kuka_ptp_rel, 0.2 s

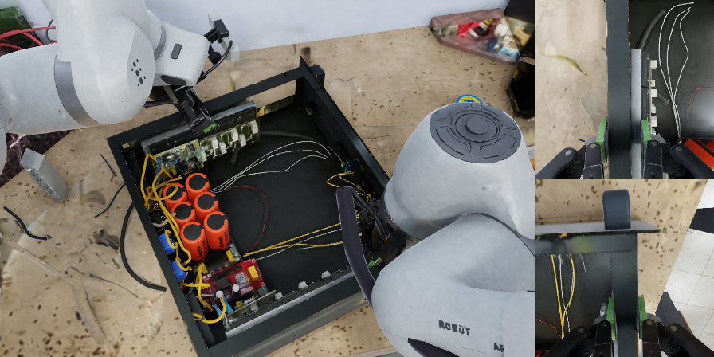R joints 6 -4 16 -152 4 148 94, 391 -169 106, -1 1 -100, -96 -27 1, 25. L joints -3 43 -20 -88 -5 140 61, 706 44 108, 11 -33 -94, -96 -29 -1, 37. Camera 204 30 771, 48 -9 -87, -19 -98 0

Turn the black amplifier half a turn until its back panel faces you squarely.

R: PTP_REL {A1 -0.02, A2 -0.04, A3 -0.19, A4 0.03, A5 -0.03, A6 -0.05, A7 -0.89}
R: GRIP(0.3)
L: PTP_REL {A1 -0.14, A2 -0.30, A3 0.23, A4 -0.26, A5 0.09, A6 -0.13, A7 -0.58}
L: GRIP(0.0)
